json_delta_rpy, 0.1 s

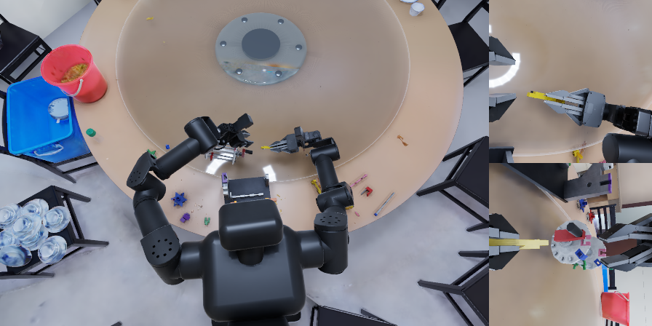R 478 -162 107, 0 94 -35, 100 0 0, 8. L 490 -39 207, 18 -60 -78, -96 -29 0, 35. Camera 10 4 1258, 33 -1 -94, -9 -100 -2

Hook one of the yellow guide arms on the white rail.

{"right": {"grip": 0.00}, "left": {"position": {"x": -1.6, "y": -7.9, "z": -6.4}, "rotation": {"roll": 2.8, "pitch": 0.7, "yaw": -3.3}}}
